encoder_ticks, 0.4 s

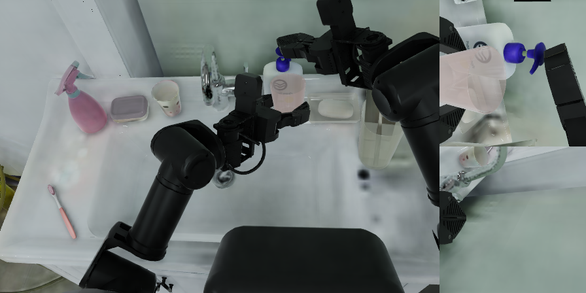R joints -47 -16 22 -100 -26 66 21, 655 6 231, 62 64 -45, 72 -69 0, 0. L joints -28 16 -24 -110 49 61 21, 585 -9 110, 73 -44 -52, -44 -89 13, 70. Camera -2 6 879, 51 16 -84, 8 -99 -13
1514,1868,2301,912,1749,2802,2289,0,1728,2235,1779,794,2607,2746,2287,70

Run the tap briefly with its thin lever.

1482,2047,2244,917,1472,2989,1733,26,1881,2374,1776,721,2532,2564,2200,50
